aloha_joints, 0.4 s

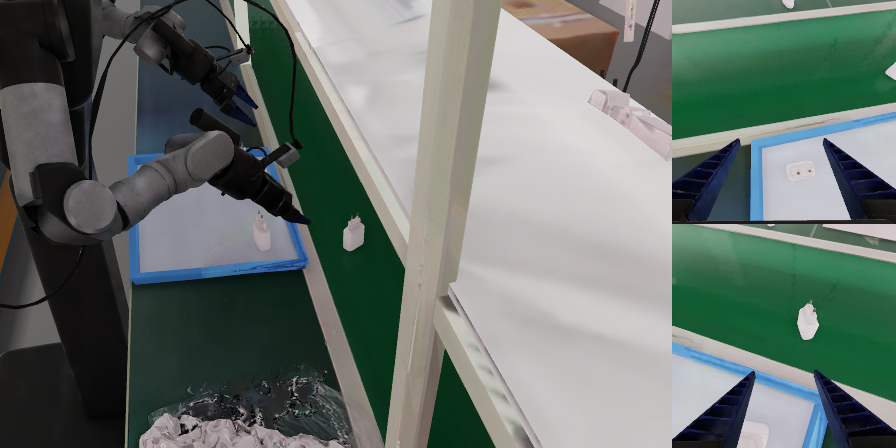R joints -13 -39 32 -117 -12 54 -60, 419 -144 93, 69 26 -67, 35 -94 0, 68. L joints -3 58 -28 -138 8 62 37, 375 216 156, 73 -13 -67, -17 -99 0, 99. Camera 234 -1228 843, 19 79 -58, 97 -23 1
[-0.058, 1.006, -0.493, -2.404, 0.142, 1.090, 0.652, 0.95, -0.221, -0.681, 0.562, -2.047, -0.216, 0.948, -1.040, 0.66]

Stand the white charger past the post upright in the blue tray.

[-0.015, 1.095, -0.415, -2.449, 0.212, 1.063, 0.634, 0.96, -0.286, -0.768, 0.564, -1.940, -0.381, 0.823, -1.135, 0.64]
